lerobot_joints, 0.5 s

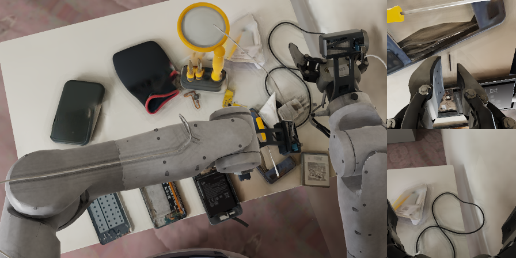R joints -80 -70 89 -117 -72 3 52, 563 -260 200, 97 10 -24, 11 -99 2, 126. L joints 15 -90 5 -77 13 -6 -71, 363 -107 20, 2 -16 -99, -99 -14 0, 15. Camera 171 10 1084, 25 -1 -97, -6 -100 0
{"right_j1.pos": -80.3, "right_j2.pos": -70.0, "right_j3.pos": 89.4, "right_j4.pos": -117.4, "right_j5.pos": -71.7, "right_j6.pos": 2.7, "right_j7.pos": 51.6, "right_grip.pos": 100, "left_j1.pos": 14.5, "left_j2.pos": -90.4, "left_j3.pos": 4.6, "left_j4.pos": -76.9, "left_j5.pos": 12.9, "left_j6.pos": -6.0, "left_j7.pos": -70.5, "left_grip.pos": 12}

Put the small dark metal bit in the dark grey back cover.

{"right_j1.pos": -80.3, "right_j2.pos": -70.0, "right_j3.pos": 89.4, "right_j4.pos": -117.4, "right_j5.pos": -71.7, "right_j6.pos": 2.7, "right_j7.pos": 51.6, "right_grip.pos": 100, "left_j1.pos": 13.6, "left_j2.pos": -90.8, "left_j3.pos": 6.6, "left_j4.pos": -76.3, "left_j5.pos": 11.7, "left_j6.pos": -5.9, "left_j7.pos": -68.8, "left_grip.pos": 11}
